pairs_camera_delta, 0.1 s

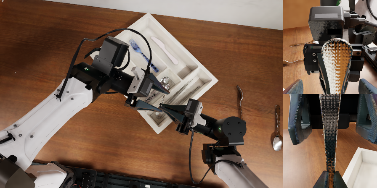R 65 39 541, -92 -39 10, 40 -88 23, 6. L 56 19 499, 91 42 7, -39 89 -24, 54. Camera 747, 0 -27 -96

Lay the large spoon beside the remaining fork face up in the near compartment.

R: position x=+0 y=+0 z=+0 rotation rx=-0.1 ry=+0.0 rz=+0.0 grip=-6 | L: position x=+0 y=+0 z=+0 rotation rx=-0.1 ry=+0.1 rz=+0.0 grip=-4
